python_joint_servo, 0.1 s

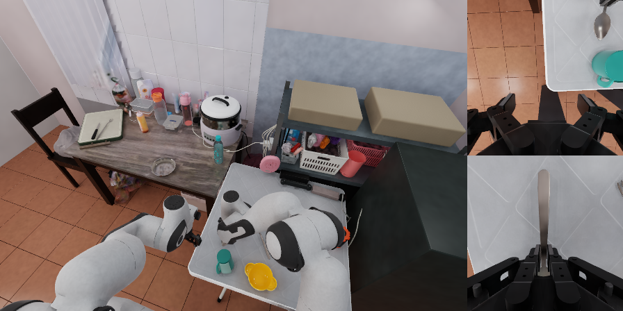R joints 6 30 22 -126 -24 152 18, 472 27 64, 0 0 -100, -28 -96 0, 9. L joints -14 -25 7 -166 5 141 -41, 333 208 208, 0 0 -100, -26 -97 0, 85. Camera -47 -11 1188, 69 4 -72, 10 -99 3
right.servo_j([0.100, 0.529, 0.390, -2.199, -0.417, 2.661, 0.318])
right.gripper.move(0.009)
left.servo_j([-0.240, -0.438, 0.129, -2.897, 0.087, 2.461, -0.713])
left.gripper.move(0.085)

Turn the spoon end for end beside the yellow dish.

right.servo_j([0.140, 0.625, 0.367, -2.119, -0.478, 2.664, 0.300])
right.gripper.move(0.000)
